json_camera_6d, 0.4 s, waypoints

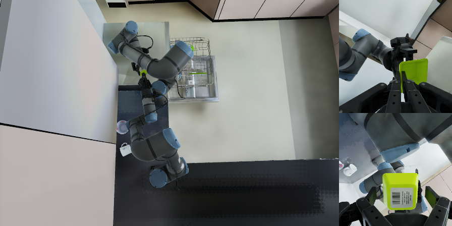R -164 -270 1353, 36 93 10, 84 -27 -47, 87. L -172 -255 1327, -18 -96 21, 49 10 86, 4. Camera 2418, 0 -20 -98
{"right": {"position": [-0.164, -0.270, 1.353], "rotation": [0.415, -0.249, 0.875, 0.837, -0.272, -0.475], "gripper": 0.087}, "left": {"position": [-0.172, -0.255, 1.327], "rotation": [0.852, -0.257, -0.457, 0.493, 0.097, 0.864], "gripper": 0.004}}

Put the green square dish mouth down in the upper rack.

{"right": {"position": [-0.163, -0.268, 1.354], "rotation": [0.417, -0.249, 0.874, 0.836, -0.273, -0.477], "gripper": 0.047}, "left": {"position": [-0.172, -0.255, 1.327], "rotation": [0.852, -0.257, -0.457, 0.493, 0.096, 0.865], "gripper": 0.000}}
